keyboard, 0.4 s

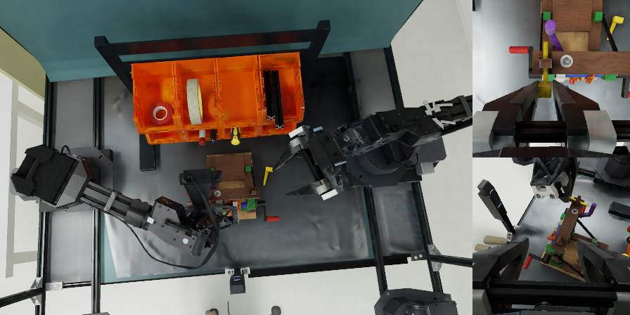R 102 682 109, -75 56 -36, -42 1 91, 55. L -75 804 60, -1 93 37, 100 -2 7, 13. Camera 1043, 0 98 22, 100 0 0

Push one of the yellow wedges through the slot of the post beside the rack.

L> a1 r1 s1 z15
